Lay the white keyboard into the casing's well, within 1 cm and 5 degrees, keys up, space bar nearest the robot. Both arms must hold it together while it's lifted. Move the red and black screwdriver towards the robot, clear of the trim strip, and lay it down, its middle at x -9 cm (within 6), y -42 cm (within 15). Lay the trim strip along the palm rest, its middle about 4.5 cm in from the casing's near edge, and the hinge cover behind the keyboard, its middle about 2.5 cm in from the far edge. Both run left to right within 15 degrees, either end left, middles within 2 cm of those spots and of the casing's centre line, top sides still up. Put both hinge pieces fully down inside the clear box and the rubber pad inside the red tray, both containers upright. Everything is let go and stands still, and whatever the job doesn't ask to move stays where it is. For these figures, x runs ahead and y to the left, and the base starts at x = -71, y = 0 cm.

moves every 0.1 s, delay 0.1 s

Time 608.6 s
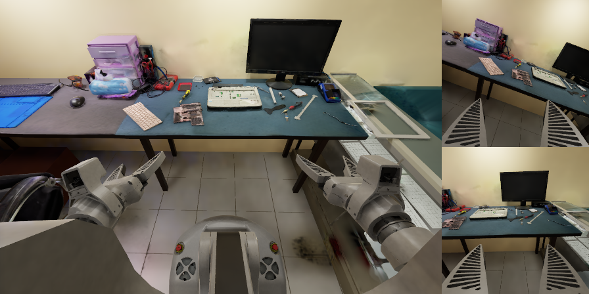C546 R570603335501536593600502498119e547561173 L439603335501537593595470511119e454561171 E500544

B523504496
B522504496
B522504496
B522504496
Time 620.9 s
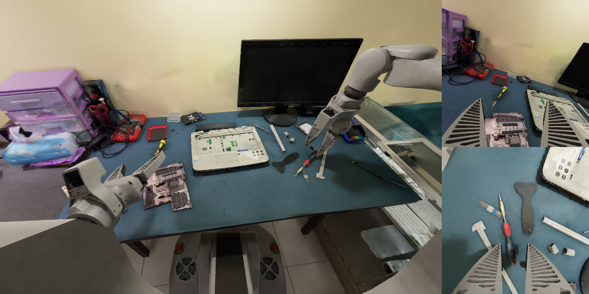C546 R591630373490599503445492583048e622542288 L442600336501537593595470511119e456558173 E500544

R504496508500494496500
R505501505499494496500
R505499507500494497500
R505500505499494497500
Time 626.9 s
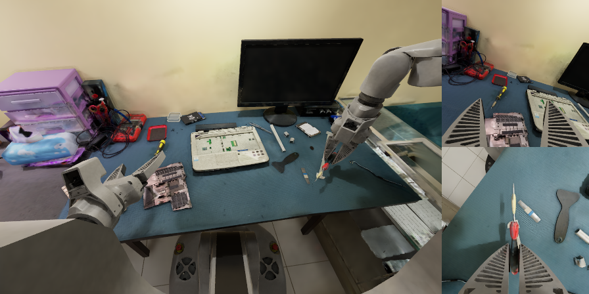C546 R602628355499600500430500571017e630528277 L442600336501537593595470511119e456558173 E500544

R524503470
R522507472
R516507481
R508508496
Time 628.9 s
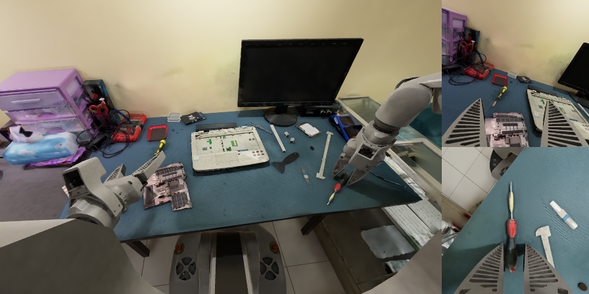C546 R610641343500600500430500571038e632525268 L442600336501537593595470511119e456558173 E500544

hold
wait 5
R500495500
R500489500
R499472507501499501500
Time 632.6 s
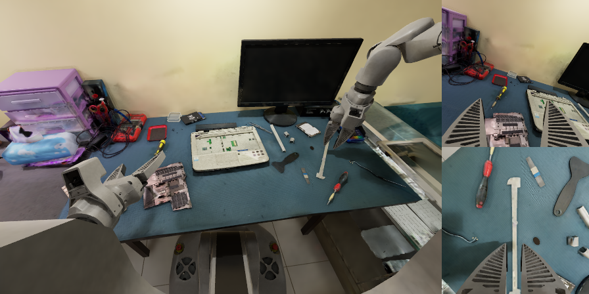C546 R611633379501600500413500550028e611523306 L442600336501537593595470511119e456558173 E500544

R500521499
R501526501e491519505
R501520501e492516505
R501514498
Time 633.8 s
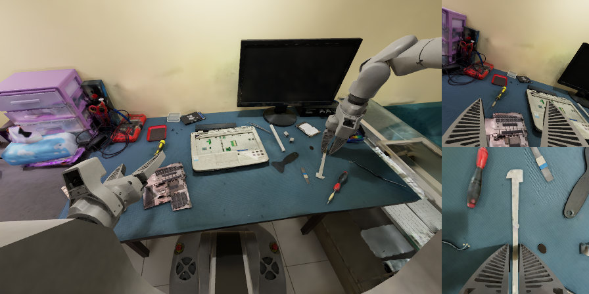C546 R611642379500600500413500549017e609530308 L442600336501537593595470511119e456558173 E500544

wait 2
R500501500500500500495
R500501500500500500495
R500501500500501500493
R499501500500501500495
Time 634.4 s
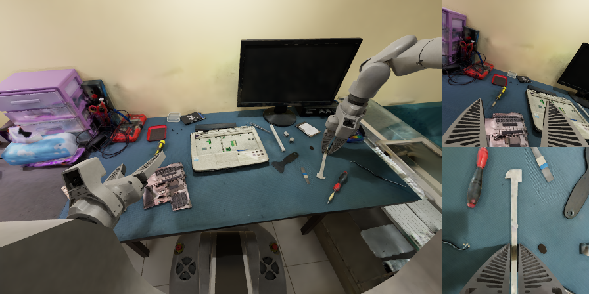C546 R611642379500600500413501549012e609530308 L442600336501537593595470511119e456558173 E500544

R500501500500500500495
R500499501500500501495
R500496501500501500506
R500493500
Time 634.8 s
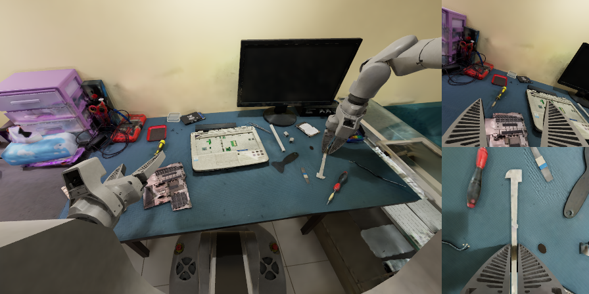C546 R612642379501600499413501549011e609529307 L442600336501537593595470511119e456558173 E500544

R499473502
R502455503
R501466504
R500485503
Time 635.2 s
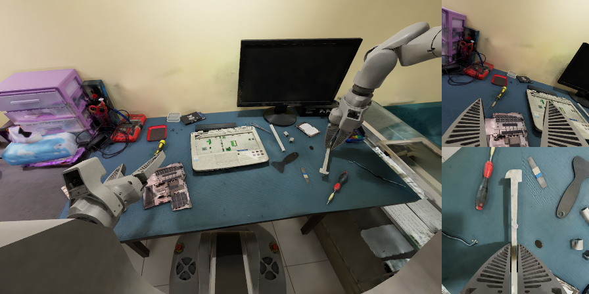C546 R611633379501600499413501550011e611525307 L442600336501537593595470511119e456558173 E500544

R500497500
R500498500
R500498500
R500498500
hold
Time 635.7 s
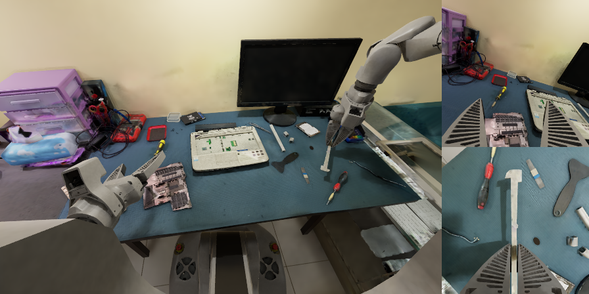C546 R611631379501600499413501550011e611523306 L442600336501537593595470511119e455558173 E500544

hold
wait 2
R493496499500501500500 L503501501499504501500
R486493498500503500500 L506503502498508502500
R476493500501506500500 L512503506496514503500e457519511
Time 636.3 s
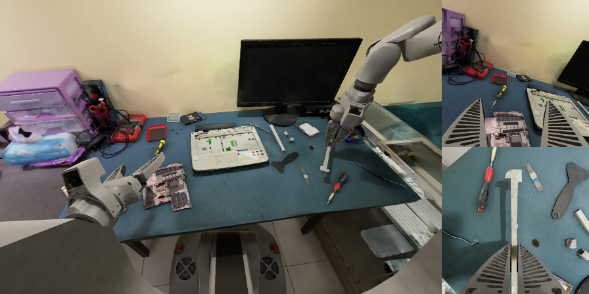C546 R608630378500600498414501551011e613522305 L442601336505539592596471507119e450561174 E500544

R470494500501509500500 L515503508495518504500e444526519
R465496500501510500500 L518502509495521506500
R466497499501509500500 L519502509496521505500
R465499498501509500500 L518504509495520505500
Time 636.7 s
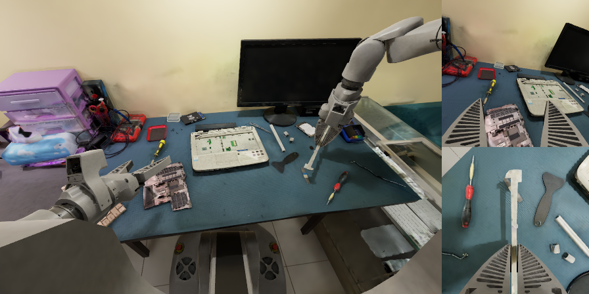C546 R595629377500600499421501561011e615517303 L448604338525547585596477484119e432569183 E500544

R465499498501510500500 L516505508495520505500
R466499498501510499500 L515504508495520505500e437504545
R466499498501509499500 L513504508495520505500e436493547
R465499499501509499500 L511506507495520507500
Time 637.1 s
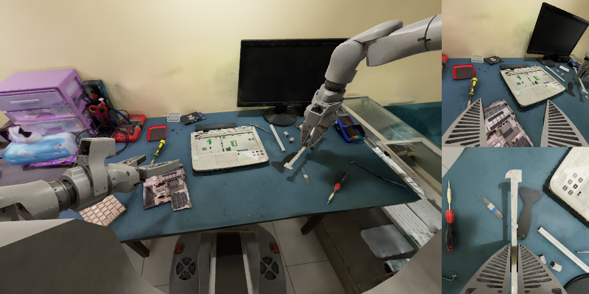C546 R582629375500600499428500570011e615514303 L454606340542554573591479463119e413574198 E500544

R464498499501509500500 L512506506496520507500
R463498499500509500500 L512506505496520507500
R464499498500509499500 L511505504497520507500e453461545
R464500497501508499500 L510504505498520507500e459455543
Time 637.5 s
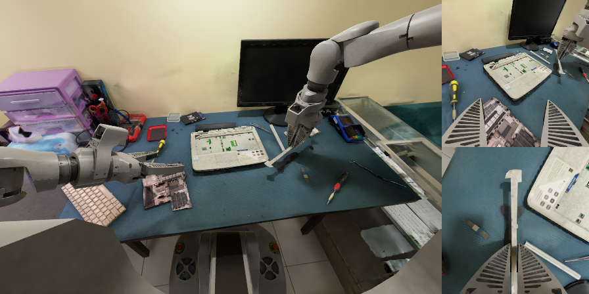C546 R566628374499600499439500579011e611512307 L460609342556563554577484438119e392564218 E500544

R464502496500508499500 L510506502498520507500
R464502497500509500500 L509506501498520508500
R464502497500509499500 L508505501499520508500
R464502496500509499500 L508504501501520508500
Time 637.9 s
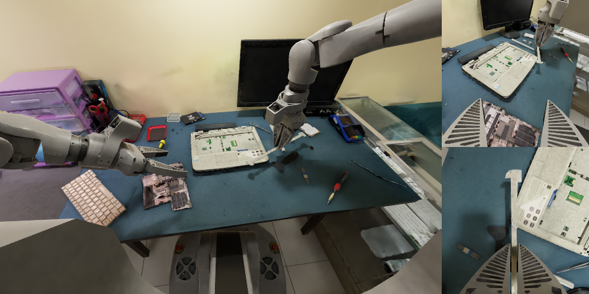C546 R552627372499600499449500586011e604511311 L465612341563570534558487420119e381549235 E500544

R463502496501509499500 L507504501501520508500
R464503495501509499500 L507504500502520508500
R464503495500508499500 L505502502503519508500
R464503495500508500500 L506502500504519508500
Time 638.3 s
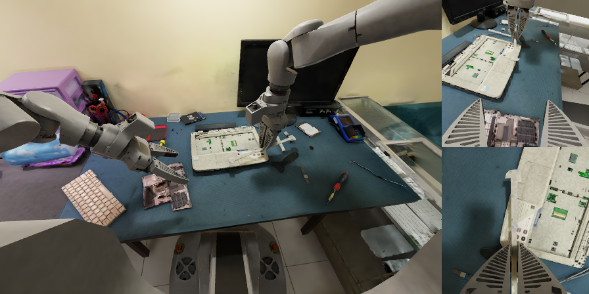C546 R539627371500600500459500591011e597512316 L469615338563575518538491408119e378538248 E500544

R464503496500509500500 L505500501504519508500e502490531
R465503496500509499500 L505498501505520508500e503504527
R465503497500509499500 L509492505507519506500
R464503496500509499500 L510493503508519506500
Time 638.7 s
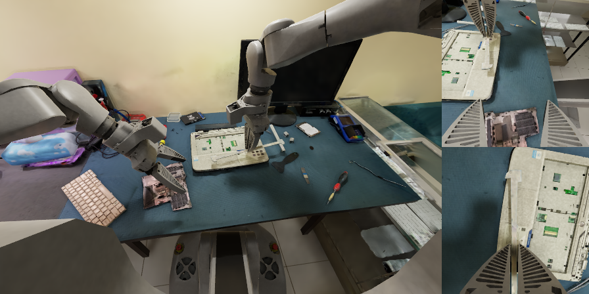C546 R523627369499600500472500596011e585514321 L471620334557582502509497400119e379534262 E500544

R465503495500509499500 L510496499507519506500
R468509495500508499500e472521507 L511497498506520506500
R472516496500507499500e474525505 L511498497506520506500
R486523496500504499500 L512498497506520505500
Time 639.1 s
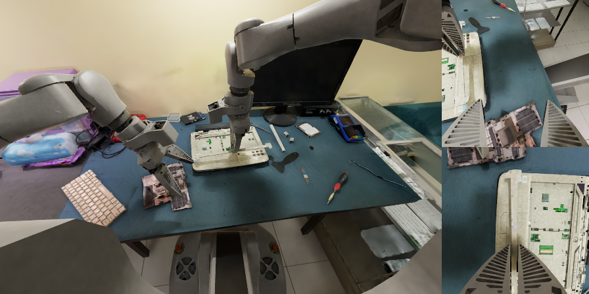C546 R511628368499600500482500598011e576518324 L474621331549587494485502401119e381536270 E500544

R495523498 L512500495505520505500e506489527
R500515499500501500514 L510500497506520506500
R501507501500501500512 L507495505508519507500
R501497501500500500508 L508496502507519506500
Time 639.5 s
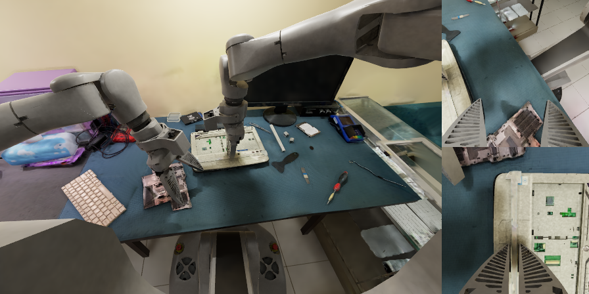C546 R508634367499600500484500599019e572524324 L477625326538591485458503409119e384534280 E500544

R500491501 L509495504508520506500
R500478502 L508496503507517505500
R500472503 L507493505506513503500
R500472503 L505496502504510503500
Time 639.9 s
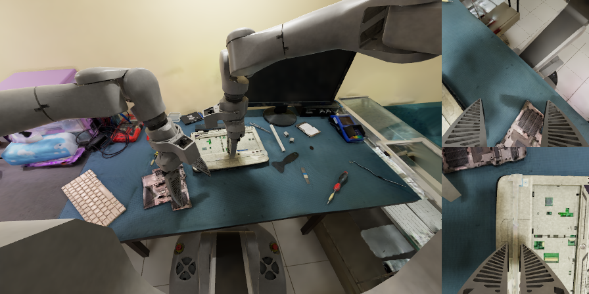C546 R508628367499600499483501599022e573521324 L480626324527595484437505423119e388527291 E500544

R500477503 L504498500503508503500
R500481502 L504498501502506502500
R501489502 L505500498502510503500
R501496501 L505502497503513504500
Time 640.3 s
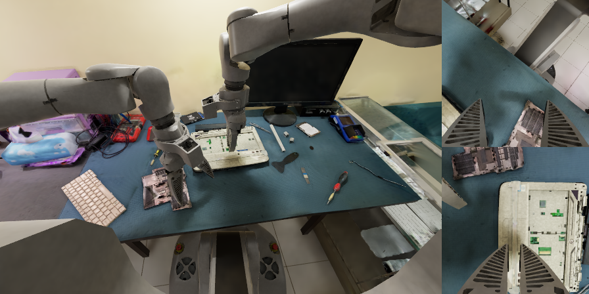C546 R508621367499600499483500599022e573516324 L481627322521596483428503430119e391524296 E500544

L506499501504513504500
L504499501503507502500
L504499502503506502500
L504501498502507502500e510487511
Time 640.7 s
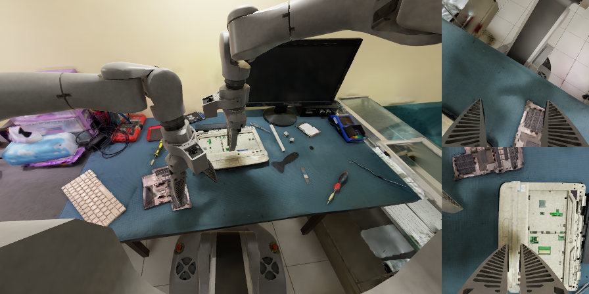C546 R509621367499600499484500599022e574516324 L482628322515598484420502439119e396520302 E500544

L505501497502509503500e513485514
L506498501503509502500
L505500500503508502500
L502501499501505501500e508491507
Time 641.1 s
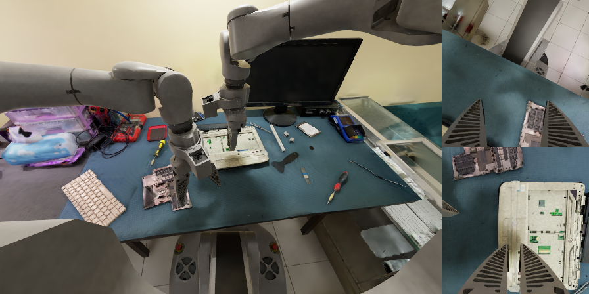C546 R509621367499600500484500599022e574516324 L484629321510598486414501449119e399516306 E500544

Le505491504
L501497504
hold
hold
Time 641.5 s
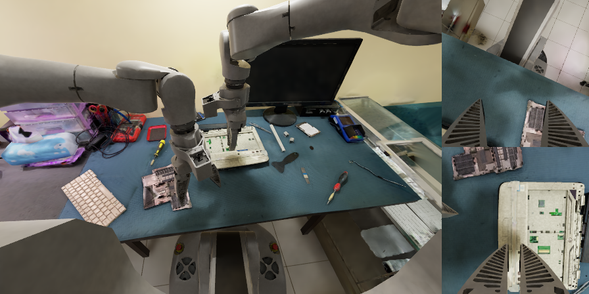C546 R509621367499600500484500599022e573516325 L484629320509599486413501450119e400515307 E500544

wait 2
B503503504
B504508508
B505513512
B506517514
B506520515
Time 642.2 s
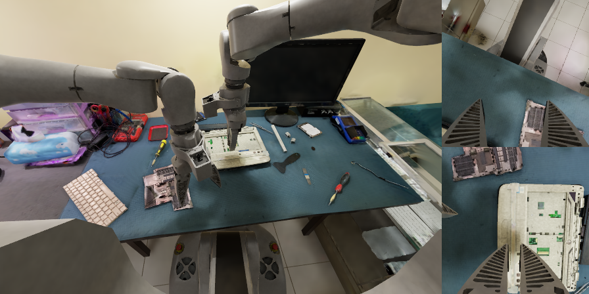C546 R507621368499600500483500599022e572516325 L483629320509599486413501450119e399515306 E500544

B506522516
B505522516
B505523516
B505522516
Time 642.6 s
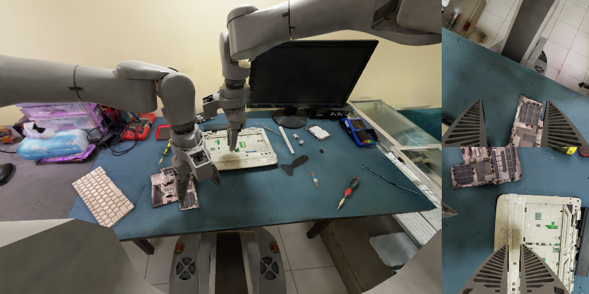C546 R506619366499600500483500599022e571514324 L482627319509599486414501450119e398513305 E500544

B506522516
B506522516
B506522516
B506523515
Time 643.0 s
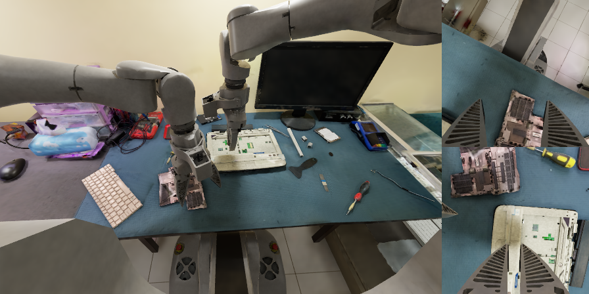C546 R511619369499600500485500599022e575514326 L485627322509599485413501451119e402513309 E500544

B506523515
B506523515
B506522516
B506522516
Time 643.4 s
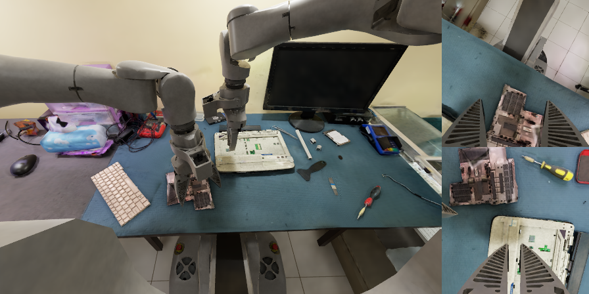C546 R508624366499600500484500599022e573518323 L484631319509599485413501450119e400517305 E500544

B506522516
B506522516
B506522516
B506522516
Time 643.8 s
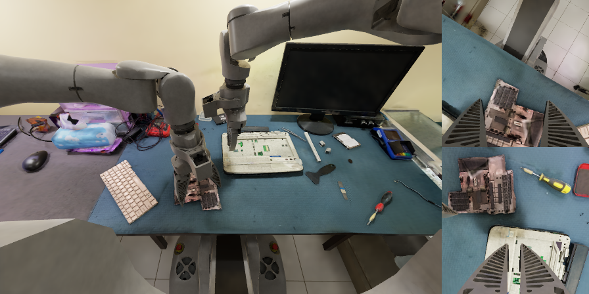C546 R507621368499600500484500599022e572515325 L483628321509599485413501450119e399514307 E500544

B506522516
B506522515
B506522515
B506522515
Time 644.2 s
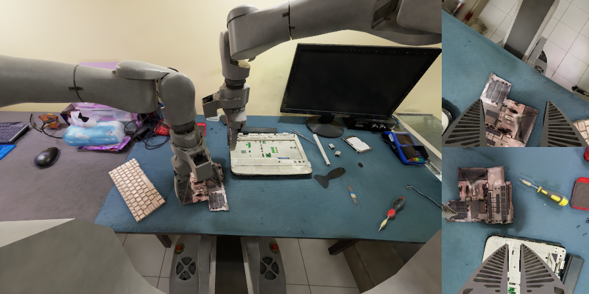C545 R508622369499600500482500598022e573517327 L484630322509599486414501449119e401516307 E500544

B506522516
B506522516
B506522516
B506522516
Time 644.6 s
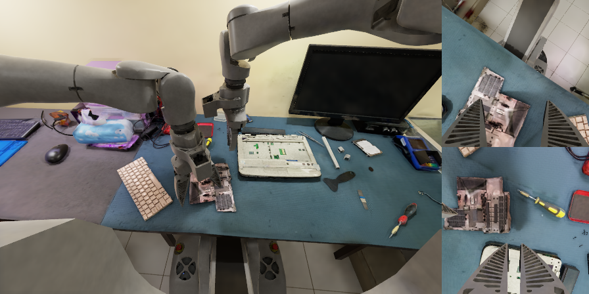C546 R506622366499600500483500598022e571517324 L482629318509599486414501449119e398515303 E500544

B506522516
B506522516
B506522516
B506522515
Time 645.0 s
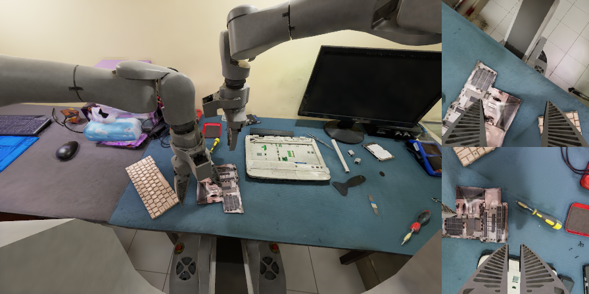C545 R508620368499600500482500598022e573515327 L483627321509599486414501449119e400513306 E500544

B506522515
B506522516
B506522516
B506522516
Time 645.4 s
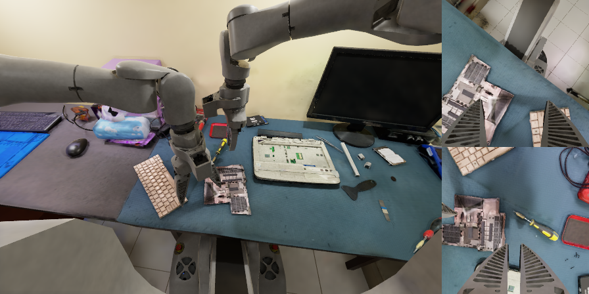C546 R511621372499600500484500599022e576516329 L486629325509599485413501451119e403514311 E500544

B506522516
B506522516
B506522516
B506522516
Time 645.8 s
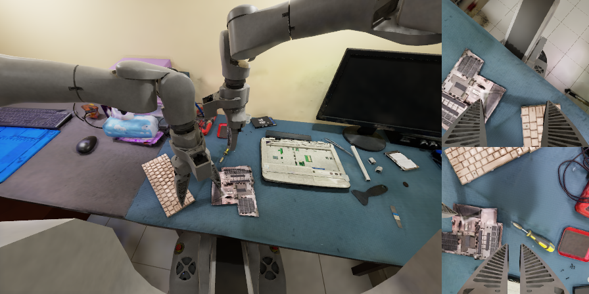C546 R510625368499600500483500599022e576520326 L486633321509599485413501450119e402519307 E500544

B506522515
B505517511
B504512506
B504508503
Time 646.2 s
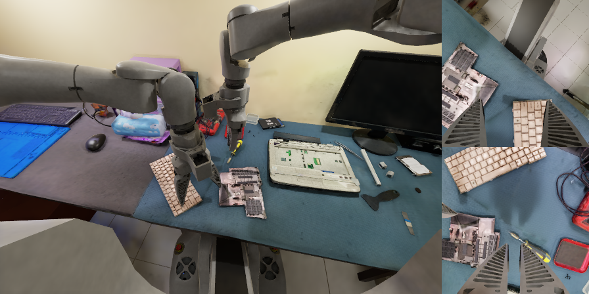C546 R507623366499600500484500599022e573517323 L482630319509599485413501451119e399516306 E500544

B503505501
hold
hold
hold
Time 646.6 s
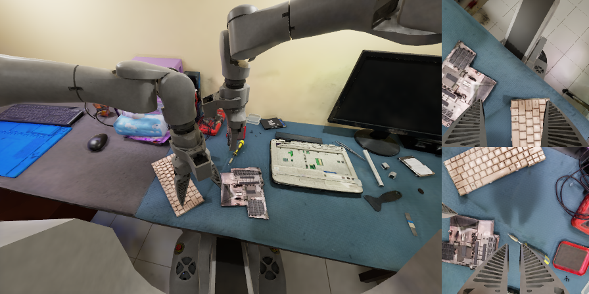C546 R508623366499600500484500599022e573517323 L483630319509599485413501451119e399516305 E500544

hold
L494500500500499500500
L488500500500498500500
L478500499500497500500
L471501500500497500500e484486482
L473509501500497501500e489487486
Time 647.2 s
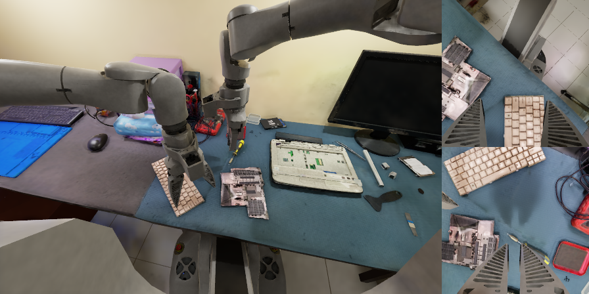C546 R508623366499600500484500599022e573517323 L475632317509598484415499448119e395516302 E500544

L482510507502498500500
L490521505
L496529501
L499525499e508503510
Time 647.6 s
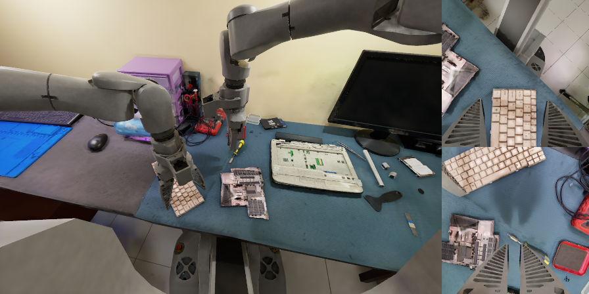C546 R508623366499600500484500599022e573517323 L470639320510599486416501446119e393514299 E500544

L500518498e509498509
L502505504501500500494
L501501502501500500494
L500500501500500500488
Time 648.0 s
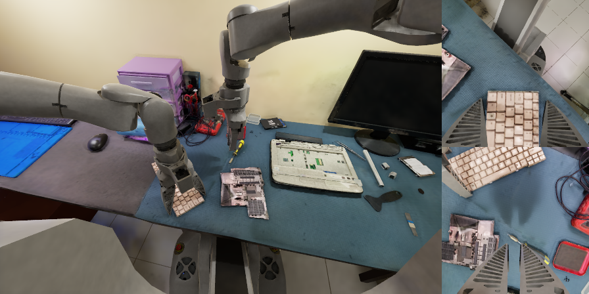C546 R508623366499600500484500599022e573517323 L470644319510598486416500446113e395515302 E500544

L500500501500500500488
L500500501500500500488
L500500500500500500488
L500500499500500500488
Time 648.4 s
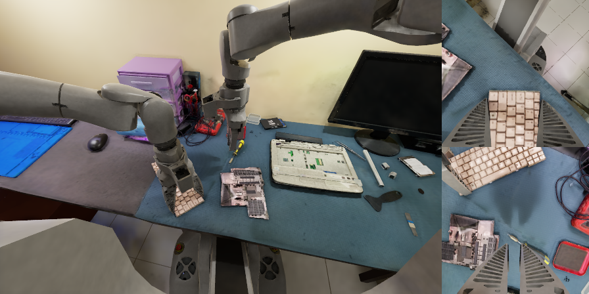C546 R508623366499600500484500599022e573517323 L471644319510598486416501446099e395515302 E500544

L500500499500500500494
L500500500500500501494
L497496500498502499494
L496493499496505498504
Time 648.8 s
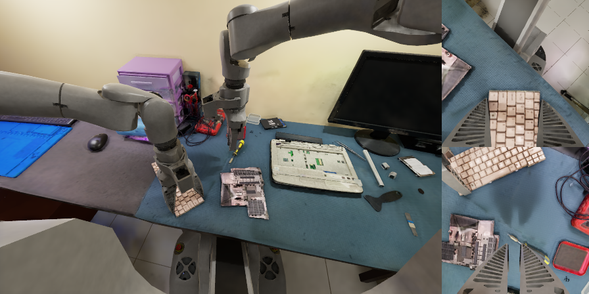C546 R508623366499600500484500599022e573517323 L470643319510598485416500446098e395515302 E500544

L490494499498512498500
L486498500500518499500
L482500500500521500500e507487506
L481500501500521500500e510485509
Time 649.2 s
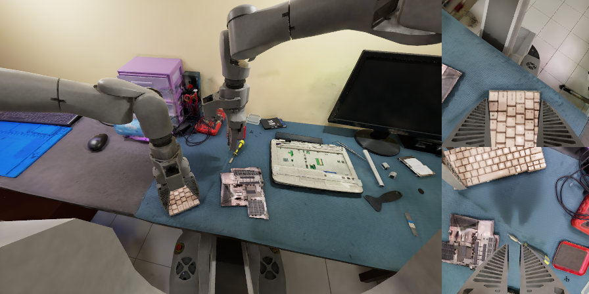C546 R508623366499600500484500599022e573517323 L466642317508598480407500463098e395514301 E500544

L484495509502522500500
L483497509501522500500
L482499506500521500500
L482500506500521500500
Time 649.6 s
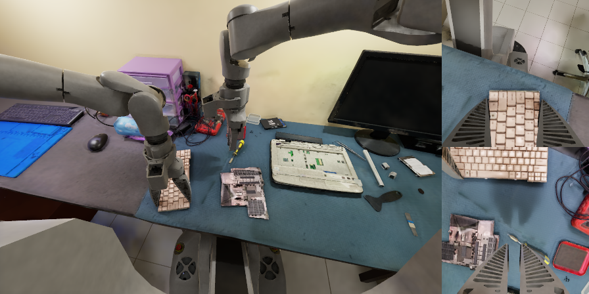C546 R508623366499600500484500599022e573517323 L458642319502598479400500492098e399509304 E500544

L482499507500521499500e511490508
L482499508500521499500e512489509
L482497511501522500500
L482498509500522500500
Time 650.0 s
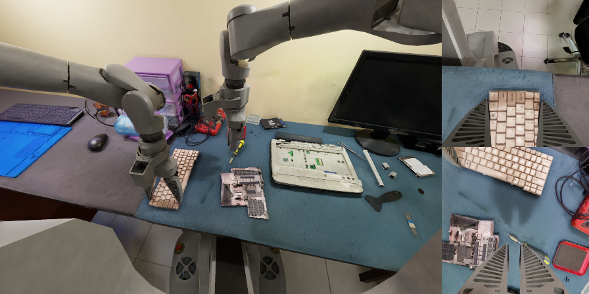C546 R508623366499600500484500599022e573517323 L449642322495598480403500525098e402507307 E500544

L483499508500521500500
L483500506499521500500
L484500507499521500500
L483501507499521500500
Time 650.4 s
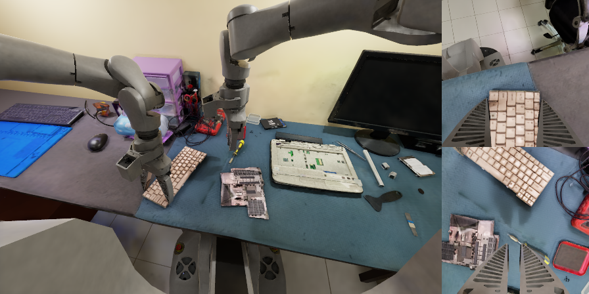C546 R508623366499600500484500599022e573517323 L441641327489598483415500552098e404508308 E500544

L484501508499521500500
L485501507498520500500
L486502507498520500500e508490504
L487501509499521500500
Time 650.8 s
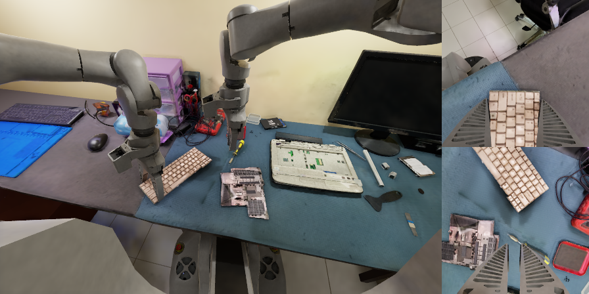C546 R508623366499600500484500599022e573517323 L434643331485598486433500574098e405508309 E500544

L492496517500522500500
L493496516499521500500e509484503
L494497515499521500500
L499496521501521499500
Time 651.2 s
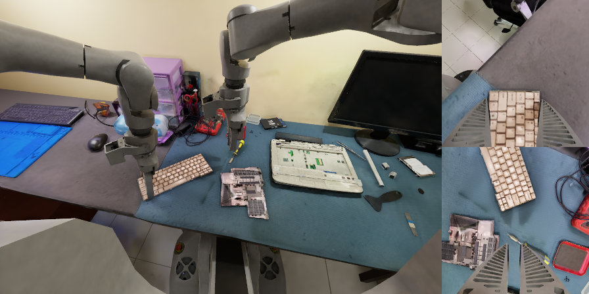C546 R508623366499600500484500599022e573518323 L429643338480598490458500591098e408503310 E500544

R494501498500501500510 L501497521501521499500
R488503496500501501510 L501497522500522499500e519474503
R479506490500502501525 L502496523500522499500e520475503
R473508487500503502520 L505494528502522499500
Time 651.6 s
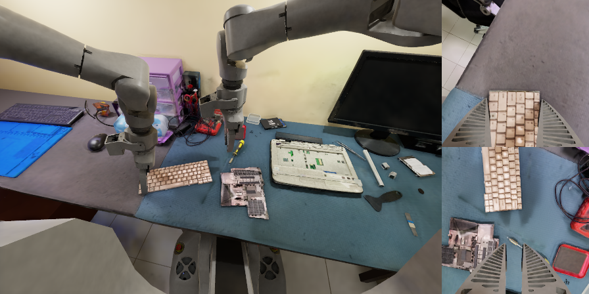C546 R504623365498600501486499599040e570519323 L427643345479598496487501599098e413496311 E500544

R471510485499503502529 L505498517501513497500
R472511485499503502521 L504502505500504496500
R471510485499503502530 L501501502500500498519
R471510484499503502521 L500500501500500500519
